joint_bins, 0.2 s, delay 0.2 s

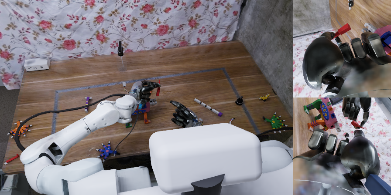R joints -48 -65 -68 -115 88 41 -11, 481 -107 158, 54 65 53, -66 -5 75, 29, tips 1 -152 239, 2 -191 240, 9 -149 145, 31 -152 139, 49 -153 126. L joints 16 50 62 -123 -78 27 45, 551 -52 222, 20 -97 -11, 65 22 -73, 2, tips -27 165 219, -28 177 218, -17 158 128, 3 162 122, 21 171 111. Camera -174 120 1060, 61 -9 -78, -15 -99 0

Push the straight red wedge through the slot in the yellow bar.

127 130 128 128 124 129 124 80 128 128 128 128 128 128 128 128 128 128 128 128 128 128 128 134 125 125 126 129 124 130 0 128 128 128 128 128 128 128 128 128 128 128 128 128 128 128
